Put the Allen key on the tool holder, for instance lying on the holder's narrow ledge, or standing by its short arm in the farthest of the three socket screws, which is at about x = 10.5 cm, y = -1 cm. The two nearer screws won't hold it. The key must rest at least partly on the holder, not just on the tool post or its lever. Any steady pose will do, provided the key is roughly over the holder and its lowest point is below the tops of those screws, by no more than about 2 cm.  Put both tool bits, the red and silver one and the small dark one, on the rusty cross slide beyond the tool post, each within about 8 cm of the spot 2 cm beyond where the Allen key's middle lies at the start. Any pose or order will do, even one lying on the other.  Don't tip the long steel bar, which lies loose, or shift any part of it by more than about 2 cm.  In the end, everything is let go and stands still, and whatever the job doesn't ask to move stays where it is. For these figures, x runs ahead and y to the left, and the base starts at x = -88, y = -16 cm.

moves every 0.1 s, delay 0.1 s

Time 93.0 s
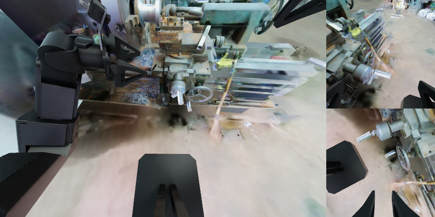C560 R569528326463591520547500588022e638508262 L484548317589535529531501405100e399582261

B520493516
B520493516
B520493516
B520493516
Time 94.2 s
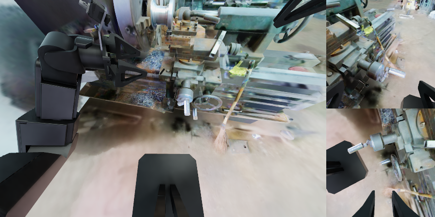C560 R570526323463591520548500588022e639506258 L485545314589535528530501405100e400579259

B520493516
B520493516
B519493515
B519492516
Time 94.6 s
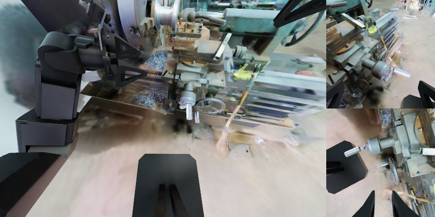C560 R569526325463591520547500588022e638506261 L484546316589535529530501405100e399580261

B519492515
B519492516
B519493516
B519493516
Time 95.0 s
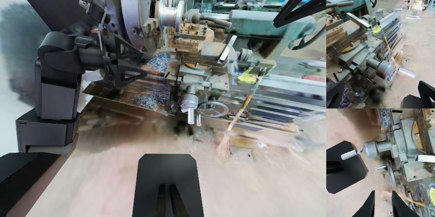C561 R571528323463591520548500588022e640508258 L486547314589535528530501405100e401581259

B519493516
B519493516
B520493516
B520493516
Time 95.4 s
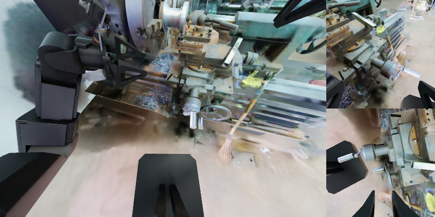C560 R571527325463591520547500588022e641507261 L486546316589535529531501405100e402580260

B520493516
B520493516
B519493516
B519493516
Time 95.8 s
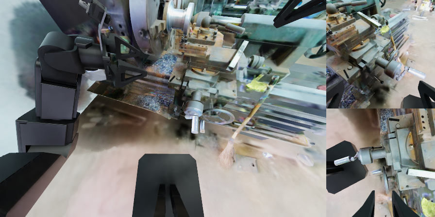C560 R568527327463591520546500589022e639507263 L484546317589535529531501405100e400580261

B519494516
B519494516
B520494515
B520494515
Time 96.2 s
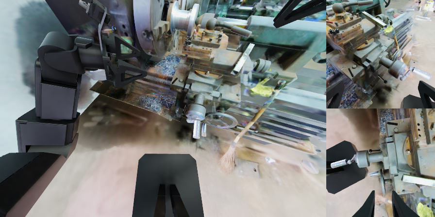C561 R566529324463591520547500588022e636509259 L482548315589535528530501405100e397582260

B520494516
B520494516
B520494516
B520494516
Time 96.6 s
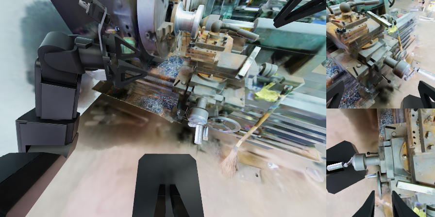C560 R568527326463591520547500588022e638507263 L484546317589535529531501405100e399580261

B520494516
B520494516
B520494516
B520494516
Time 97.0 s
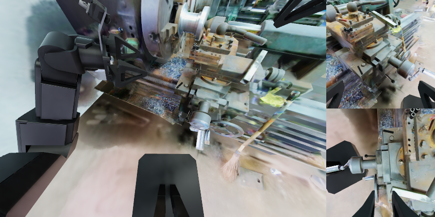C560 R568529324463591520547500588022e638509260 L484548315589535529531501405100e399582259

B520494516
B520494516
B515496511
B510497507
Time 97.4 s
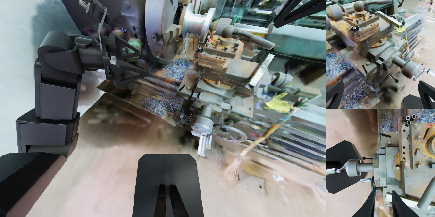C560 R569527327463591520548500588022e638507262 L484547319589535528530501405100e399581264

B506499503
hold
hold
hold
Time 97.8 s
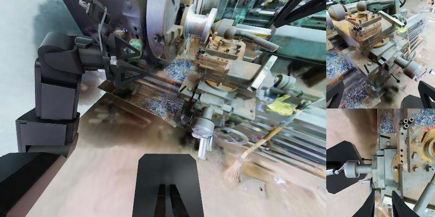C560 R569524323463591520548500588022e638504260 L484544315589535528530501405100e399578260

hold
R488508503502494496500
R477517507504488492500
R477515505503489494500
R474518504502488494500e486487520
R475521507504486491500e484483522
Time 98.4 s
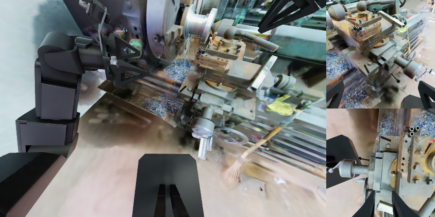C560 R563528325466592520538494592022e636504265 L484544315589535528530501405100e399578260

R480513504503490492500
R476511506503489494506
R476515508505486491506
R476512506503489494500e481483520
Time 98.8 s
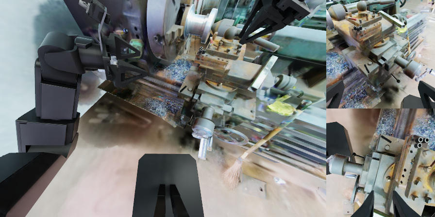C560 R555535327474594520519484597025e630500272 L484544315589535528530501405100e399578260

R477517506502490495500e480481519
R481516511506488490500
R480510508503490494500
R476513506502490494500
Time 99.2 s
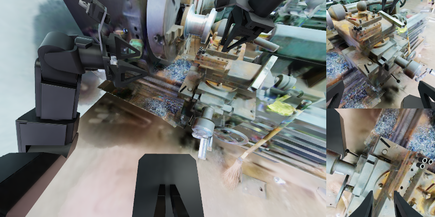C560 R546542330479595521500478598027e622496280 L484544315589535528530501405100e399578260

R477520510504488492500e472489523
R479518507502490494500e475486519
R482515507503490491500
R480514513507487492500
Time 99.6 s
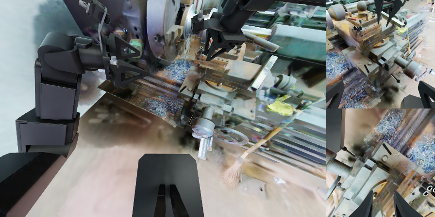C560 R538550331485597521483476596027e613493288 L484544315589535528530501405100e399578260

R481511509503491495500
R483521505501491494500
R486527510504488492500e475506518
R485523506501491494500e478504515
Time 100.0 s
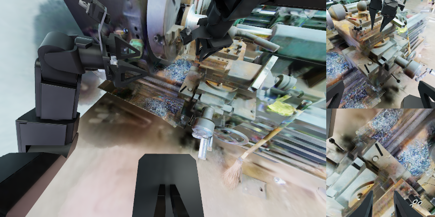C560 R533555335490596528466471589027e606494294 L484544315589535528530501405100e399578260

R488524505499493495500
R492530510499494495500
R490538511498494494500
R490526506499495496500
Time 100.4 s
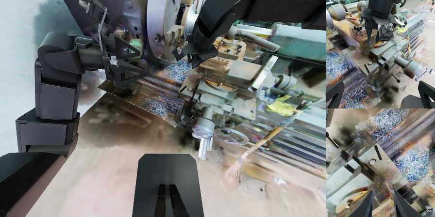C560 R529563338494596527455473585027e600497299 L484544315589535528530501405100e399578260

R495525507499496496500
R499530511500494495500
R497540509498494495500
R497529504498496496500
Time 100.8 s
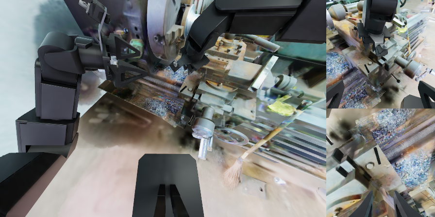C560 R528576341498596526445477580027e594504303 L484544315589535528530501405100e399578260

R497526506498496496500
R498530510500493495500
R496537509499494495500e484530508
R496528503498496497500e489525505
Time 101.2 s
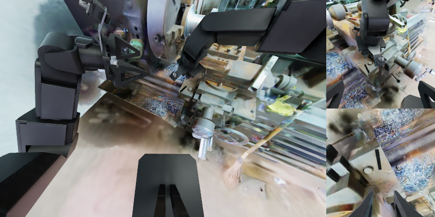C560 R528586344502596526437481576027e590510306 L484544315589535528530501405100e399578260

R494520505499498499500
R496515508501497498500
R495517505499497498500
R495518502498497498500
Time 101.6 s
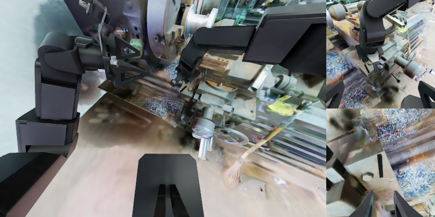C560 R528597346506597525432486572027e586518308 L484544315589535528530501405100e399578260

R496514503500498498500
R497510503
R497510501499498499500
R496510502
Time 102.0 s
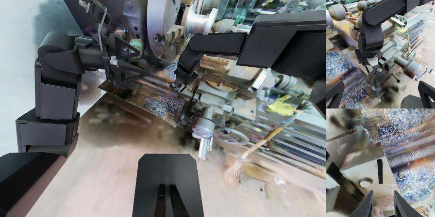C560 R528601347507597524430487570027e584520308 L484544315589535528530501405100e399578260

R496510502500499499500
R496510502500498498500
R497508500
R497505499
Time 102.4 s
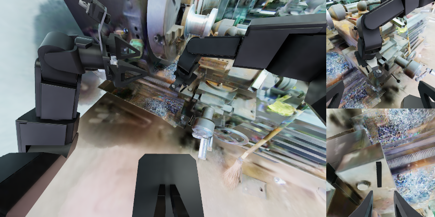C560 R528603348507597524428488569027e582522309 L484544315589535528530501405100e399578260

R497503499
R498503499
R498503499
R498503499
R498503499
R498503499
R498503500
R498501500
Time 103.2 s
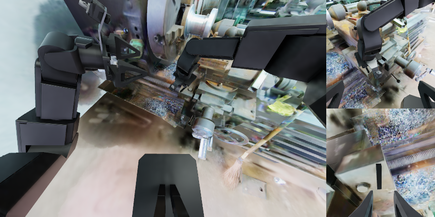C560 R527604348508597524428489568027e581522309 L484544315589535528530501405100e399578260

hold
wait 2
R502507501
R504514503
R507519503
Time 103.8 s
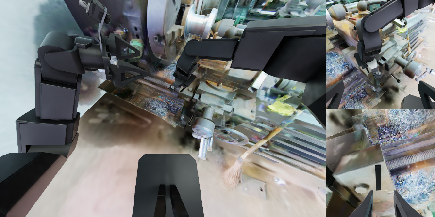C560 R527605348508597524427489568027e581523309 L484544315589535528530501405100e399578260

R506518504
R504514504
R503512503
R501511501
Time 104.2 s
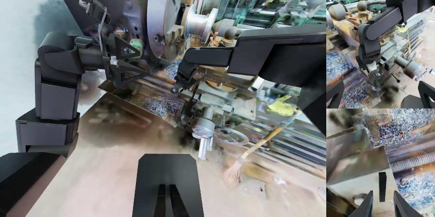C560 R530613350508597524427489568027e580527309 L484544315589535528530501405100e399578260

R501510500
R500506500
R499502501
hold
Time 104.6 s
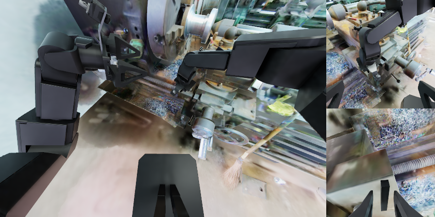C560 R530616350508597524427490568027e579528309 L484544315589535528530501405100e399578260

hold
R500501501501500500473
R500501501501500500473
R500501499500500500487
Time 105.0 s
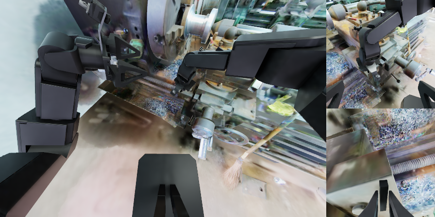C560 R530616350508597524428489568014e579529309 L484544315589535528530501405100e399578260

R500500499500500500492
R500500499500500500492
R500500499499500500492
R500493498
R499485498
R497475496
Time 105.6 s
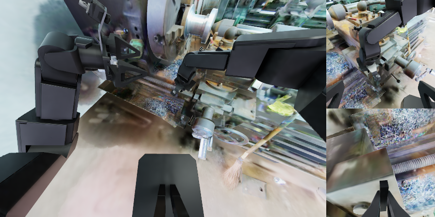C560 R531616350510597523428491568009e579528309 L484544315589535528530501405100e399578260

R498467496
R496472500503498503492
R501484503502499502492
R503493501
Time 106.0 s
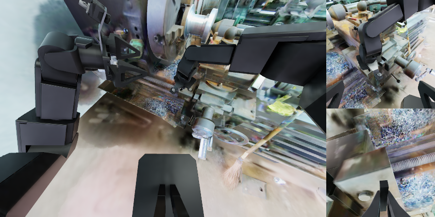C560 R529609348509597523427491568009e581525309 L484544315589535528530501405100e399578260

R502493501
R502493501
R502493502
R502493502
R502493501
R502494502
R502493502
R502493501
R502493502
R502494501
R502470498502505504492
R502447494502510508492
R502430498504510510492
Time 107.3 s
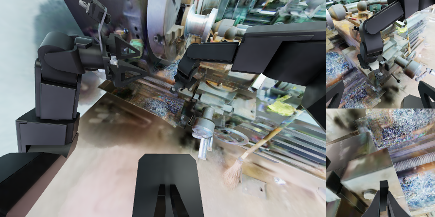C560 R529605345508597521432490573009e583523308 L484544315589535528530501405100e399578260

R502428498504511510492
R500432494504510509492
R502434492504509508492
R504434491504510509492e527467483
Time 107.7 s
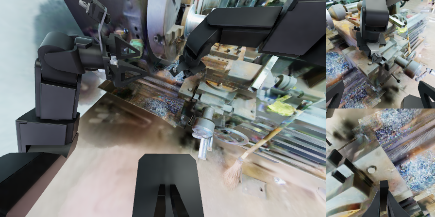C560 R529583344501597523447481582009e593512305 L484544315589535528530501405100e399578260

R507434491504511509492e528468480
R513441489502511510492
R519444490502512509492
R523454491499514510492
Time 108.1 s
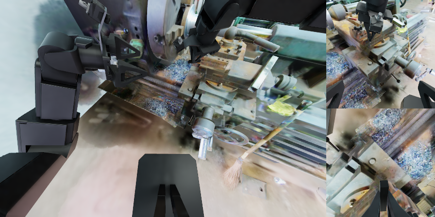C560 R532559340492597525468474591009e603499297 L484544315589535528530501405100e399578260

R522462491498514510492
R525467492497515510492e526477472
R526468490496514510492e526476469
R533469492497515508492
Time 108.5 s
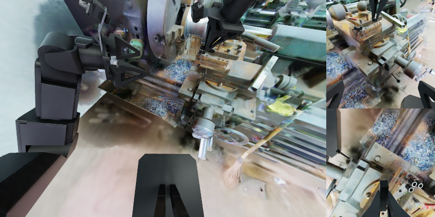C560 R538547338483596522490476597009e612493289 L484544315589535528530501405100e399578260

R533474490496516509492
R533475489495516509492
R532472490496515510493
R532472490497515510493e523489464
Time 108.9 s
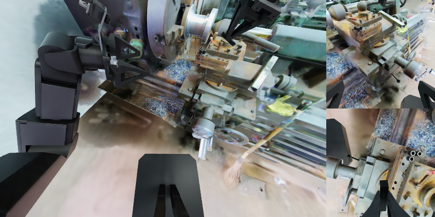C560 R551537335475595519516485597009e623490278 L484544315589535528530501405100e399578260

R533472490497516509493e521489463
R533472490496516509493
R530475489496515510493
R520482494499509506493
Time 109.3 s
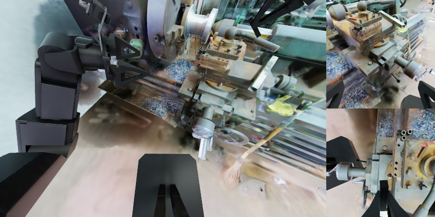C560 R563528332466592518540496592009e630487265 L484544315589535528530501405100e399578260

R508489496501502502493
R500493497
R498493496
R498493497
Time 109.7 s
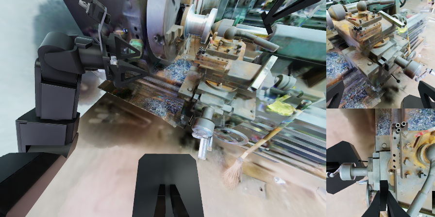C560 R568526331464591519548500588009e633488261 L484544315589535528530501405100e399578260

R498493497
R498493497
R498493497
R498493497
R498493496
R498493496
R498493497
R498493497
R498493497 B506497500
R498493497 B510495501
R498493497 B514493501
R498493497 B517491501
R499494498 B519491501
R500496498 B519491501
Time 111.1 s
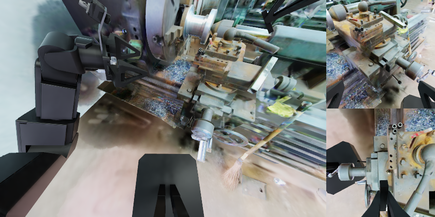C560 R567526333464591519547500588009e632488263 L483544317589535529530501405100e398578261

R500498498 B519491501
B519491501
B519491501
B519492501
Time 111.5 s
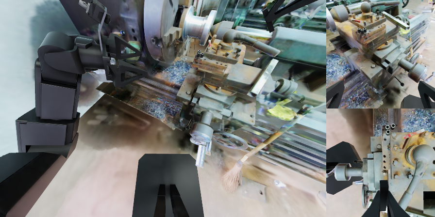C560 R570525335464591520548500588009e635488264 L486544319589535528530501405100e401578264

B519492501
B519492501
B519491501
B519491501
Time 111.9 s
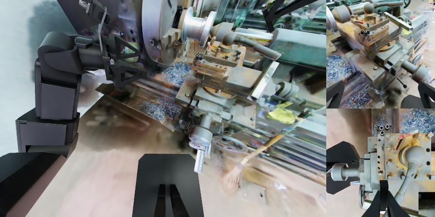C560 R568526334464591519547500588009e634489264 L484545318589535529530501405100e400579262

B519491501
B519491501
B519491501
B519491501
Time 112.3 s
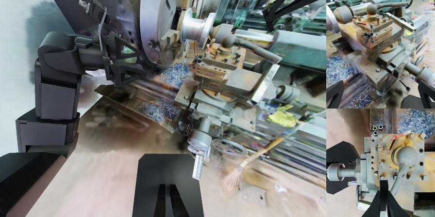C560 R568525333463591519547500588009e634489263 L485545317589535529531501405100e401579261

B519491501
B519492501
B519492501
B519492501
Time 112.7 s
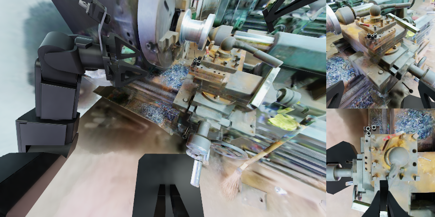C560 R568527329464591519547500588009e634490259 L484546313589535529531501405100e400580257

B519491501
B518491501
B519491501
B519491501
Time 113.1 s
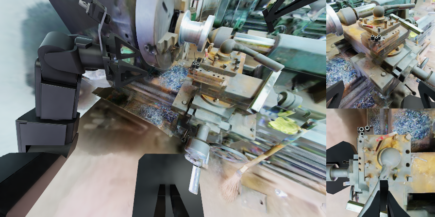C560 R566527327464591520548500588009e631491256 L483547312590535527529501404100e398581258

B519491501
B519491501
B519491501
B519492501
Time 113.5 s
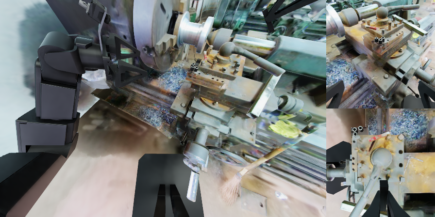C561 R570523332464591520548500588009e635486261 L486542317590535528529501404100e401576262

B519492501
B519492501
B514494501
B510496501
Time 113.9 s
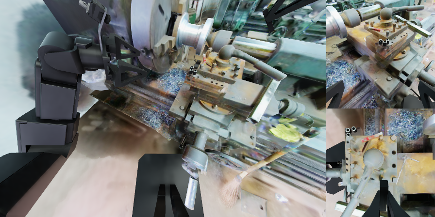C560 R565526332464591520548500588009e631489261 L482545317589535528530501405100e397579262

B505498501
hold
hold
hold
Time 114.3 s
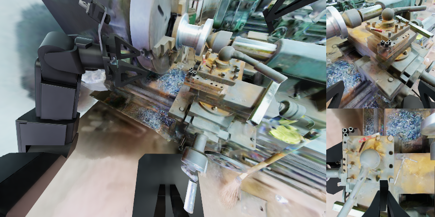C560 R566526332464591520548500588009e631489262 L482545316589535528530501405100e397579261

R508507511500500498493
R515515522499501495493
R520520533498504494493
R512517524498503496493
R511517523498502496493e488492515
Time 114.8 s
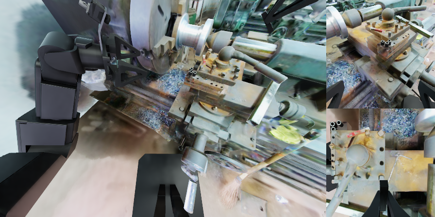C560 R570529336467592520547498588009e630490264 L482545316589535528530501405100e397579261

R515520527498501494493e485491518
R521522534498504491493
R512511524500503496493
R510519519499503496493
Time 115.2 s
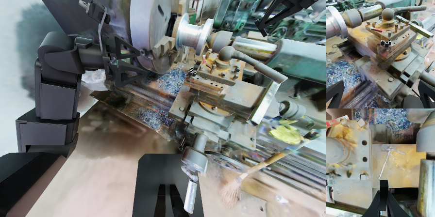C560 R576536345474595518548496588009e625488270 L482545316589535528530501405100e397579261

R512529520498502493493
R512536523497502491493e482501524
R507525516498502494493e486498517
R506525511498502493493
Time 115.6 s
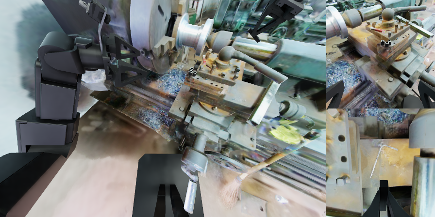C560 R580545352482597517549493587009e622489275 L482545316589535528530501405100e397579261

R506531511499502491493
R503541511498502490493
R500531506498500494493
R500529504498500494493
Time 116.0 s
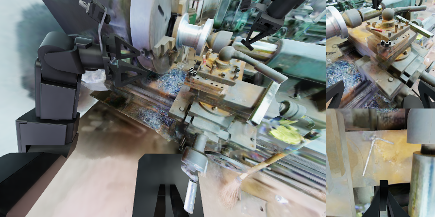C560 R582553355492598518550488586009e619490279 L482545316589535528530501405100e397579261

R503533507499502491493
R499543505497501490493
R498532501497499494493
R498529501e498519509
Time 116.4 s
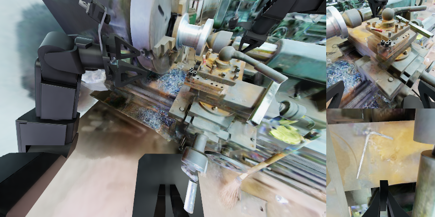C560 R583566357503599516551485585009e616494284 L482545316589535528530501405100e397579261

R501534503e500524508
R499545501
R503530501
R504527502
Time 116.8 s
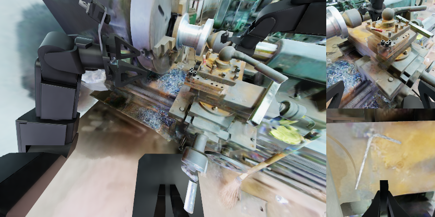C560 R582578357502599516549485586008e616501287 L482545316589535528530501405100e397579261

R501531504
R500538501
R499532500
R502524505
